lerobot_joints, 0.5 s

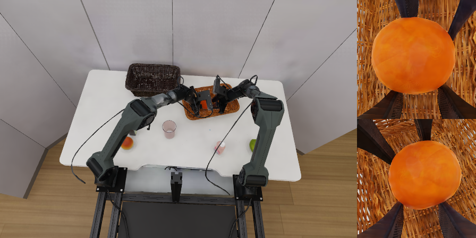R joints 0 125 -80 45 51 -111, 418 -173 59, 7 57 -82, 99 -11 1, 36. L joints -42 141 -107 -11 34 44, 412 -99 53, 28 -38 -88, -95 -24 -20, 36. Camera -189 -10 1021, 46 2 -89, 6 -100 1
{"right_j1.pos": 0.1, "right_j2.pos": 125.2, "right_j3.pos": -79.9, "right_j4.pos": 44.8, "right_j5.pos": 50.9, "right_j6.pos": -111.4, "right_grip.pos": 36, "left_j1.pos": -41.9, "left_j2.pos": 141.1, "left_j3.pos": -107.1, "left_j4.pos": -10.8, "left_j5.pos": 34.4, "left_j6.pos": 43.8, "left_grip.pos": 36}

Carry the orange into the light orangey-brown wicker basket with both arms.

{"right_j1.pos": 0.0, "right_j2.pos": 125.6, "right_j3.pos": -79.9, "right_j4.pos": 45.1, "right_j5.pos": 50.6, "right_j6.pos": -111.1, "right_grip.pos": 36, "left_j1.pos": -41.5, "left_j2.pos": 140.9, "left_j3.pos": -106.8, "left_j4.pos": -10.9, "left_j5.pos": 32.8, "left_j6.pos": 44.1, "left_grip.pos": 37}
